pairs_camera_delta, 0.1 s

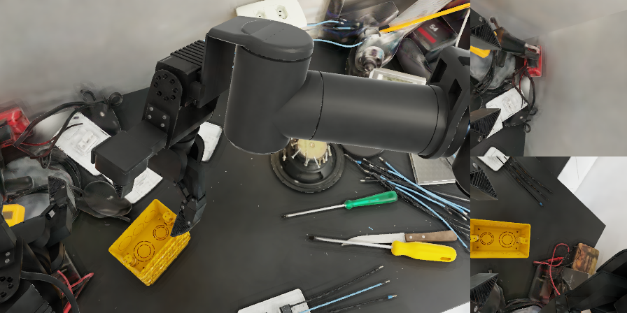R -128 82 687, -29 73 62, -82 -53 23, 91. L -292 53 663, -35 -45 82, 90 -39 17, 77. Camera 865, 0 -40 -92

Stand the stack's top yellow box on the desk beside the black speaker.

R: position x=-1 y=+3 z=+4 rotation rx=+0.1 ry=+0.1 rz=-0.1 grip=-1 | L: position x=+0 y=+0 z=+0 rotation rx=-0.1 ry=+0.0 rz=+0.0 grip=-1
